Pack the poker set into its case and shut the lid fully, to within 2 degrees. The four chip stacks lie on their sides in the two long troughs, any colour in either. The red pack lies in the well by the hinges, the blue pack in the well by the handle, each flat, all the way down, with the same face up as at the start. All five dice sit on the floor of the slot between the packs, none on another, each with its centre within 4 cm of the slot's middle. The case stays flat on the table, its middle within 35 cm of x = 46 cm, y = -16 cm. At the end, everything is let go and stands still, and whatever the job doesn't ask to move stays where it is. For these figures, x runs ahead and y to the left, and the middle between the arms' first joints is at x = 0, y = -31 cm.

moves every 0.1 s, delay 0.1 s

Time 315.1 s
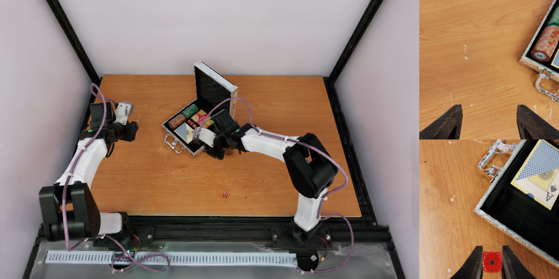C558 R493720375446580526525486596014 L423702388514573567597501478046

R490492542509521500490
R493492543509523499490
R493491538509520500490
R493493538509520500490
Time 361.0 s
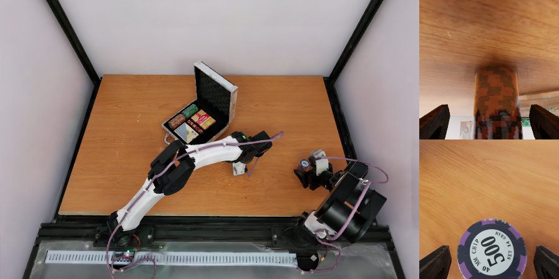C558 R587727357458557571587502550069 L518729381485579559404501474068

L495500502501500503500
L495500502501499503500
L495500502501499503500
L495500502501499503500
L495500502
L495500502
L495499502501499503460
L496499501500500502460
L497499501500500502474
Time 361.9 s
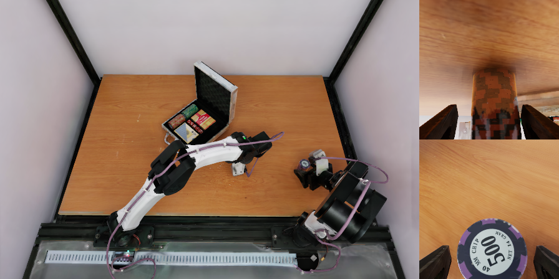C558 R587727357458557570587502550069 L518729381484578560404500474046

L498498501500500501490
L498498501500500501489
L498498501500500501489
L498481501500499500490
L498464500500498499490
L495452498498493492490
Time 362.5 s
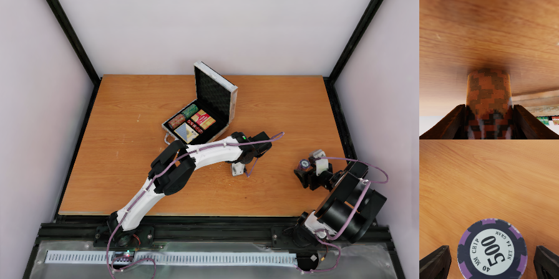C558 R587727357458557570586502550069 L517729381482579559404498474039

L493445496498488485490
L485446489497483480490
L478441484497481476490
L474440480498479473490
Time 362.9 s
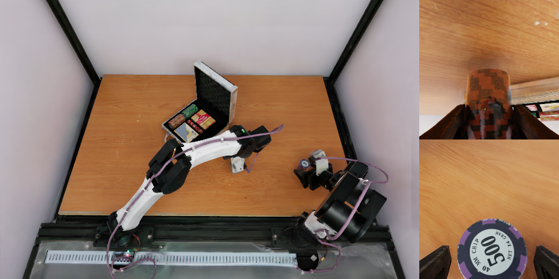C558 R587727357458557570586502550069 L514723379481582554406502465039

L471446477498479472490
L471457476497479472490
L471468475496479473490
L473474475497479472490
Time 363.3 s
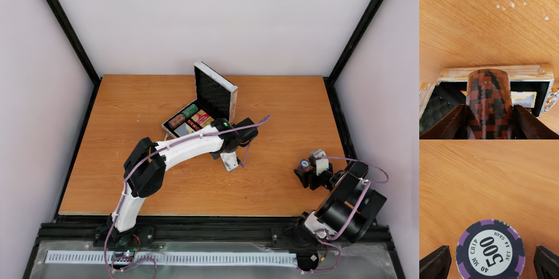C558 R587727358458557571586501550069 L503711373487587548417517447039

L476476477498478470490
L477476477499478469490
L479476479499478468490
L480478480499478468490
